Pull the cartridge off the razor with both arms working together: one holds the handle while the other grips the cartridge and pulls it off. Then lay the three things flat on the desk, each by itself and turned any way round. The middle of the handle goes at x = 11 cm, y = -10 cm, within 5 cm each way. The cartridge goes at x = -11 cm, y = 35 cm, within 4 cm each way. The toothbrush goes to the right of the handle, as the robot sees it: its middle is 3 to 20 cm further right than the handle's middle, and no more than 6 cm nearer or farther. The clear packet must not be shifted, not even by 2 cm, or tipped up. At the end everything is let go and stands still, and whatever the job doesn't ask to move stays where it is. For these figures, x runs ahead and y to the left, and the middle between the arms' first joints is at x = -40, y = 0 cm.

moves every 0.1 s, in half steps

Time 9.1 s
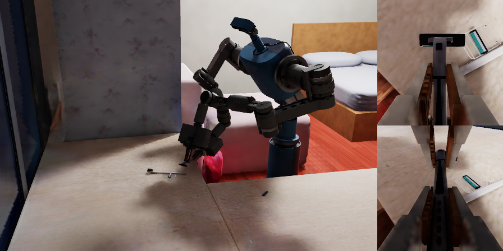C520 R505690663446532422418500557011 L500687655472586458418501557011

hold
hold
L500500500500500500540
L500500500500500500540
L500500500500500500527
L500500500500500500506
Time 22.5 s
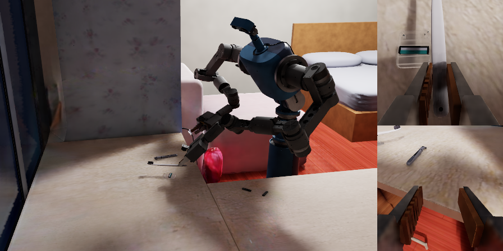C520 R507688749423534446443500582029 L491694662433573508513501599011

L498500552500508500490
L497502578500514500490
L495502600500518500490
L495502613500518500490
L497502618502518501490
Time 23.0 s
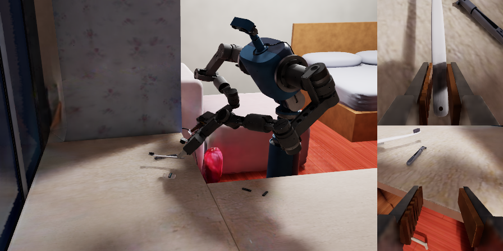C520 R507688749423534446443500582029 L489694682434573516525502597011

L496502620502520501490
L496502620500520500490
L497500618500518500490
L497506606502516501490
L497514595502514501490
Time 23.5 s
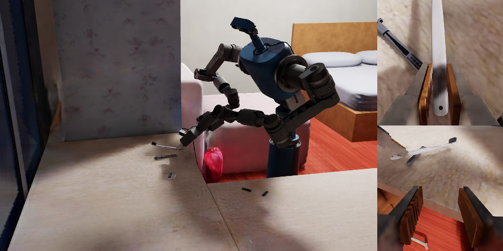C520 R507688749423534446443500582029 L488696714438573528542502591011

L497524567500510500490
L499530544
L498528523
L500522511
L500512504
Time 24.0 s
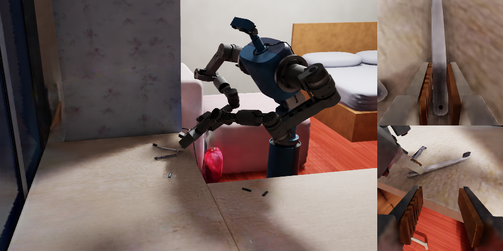C520 R507688749423534446443500582029 L488702722439573530545501589011

L500506500
hold
hold
hold
hold
L500500500500502500516
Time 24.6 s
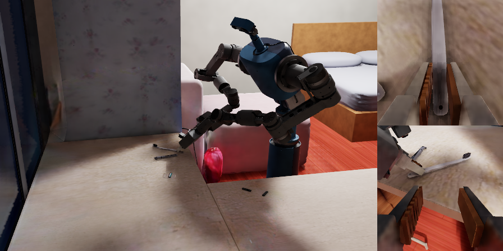C520 R507688749423534446443500582029 L488703722439573530545501589011

L500500500500502500516
L500500500500500500506
hold
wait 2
L501494498
L504488500
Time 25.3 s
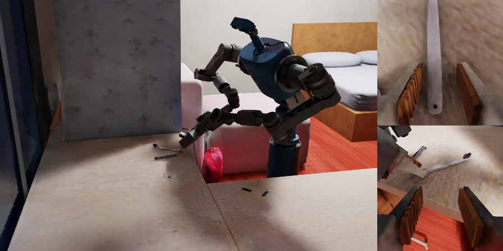C520 R507688749423534446443500582029 L488702724439573531546501589027

L513474494
L521460491
L534448478501500498540
L547442470501500498540
L550446467500500500517
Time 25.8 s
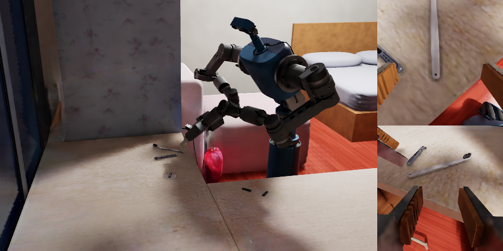C520 R507688749423534446443500582029 L497689719440573532546500589067

L550452467
L537466475
L521480484
L509492493
hold
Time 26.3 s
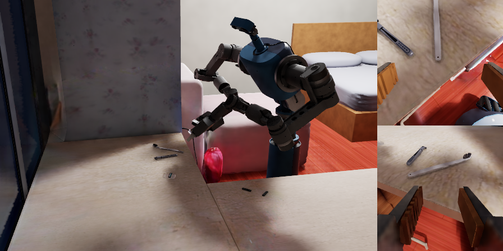C520 R507688749423534446443500582029 L504683715440573531546500589068

hold
hold
hold
hold
hold
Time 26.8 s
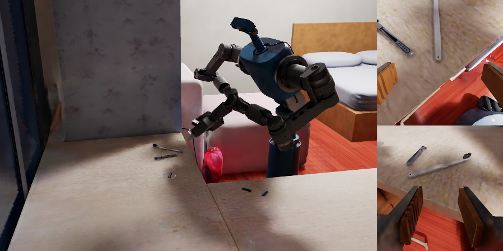C520 R507688749423534446443500582029 L504683715440573531546500589068

hold
hold
hold
hold
hold
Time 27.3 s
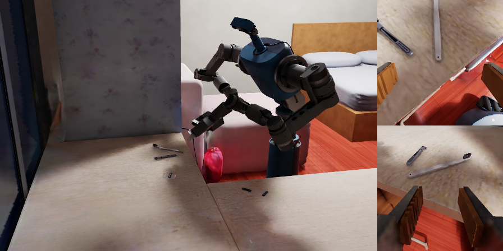C520 R507688749423534446443500582029 L504683715440573531546500589068

hold
hold
hold
hold
hold
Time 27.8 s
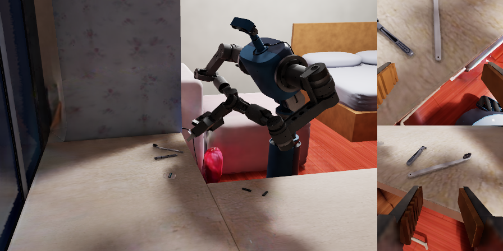C520 R507688749423534446443500582029 L504683715440573531546500589068

done
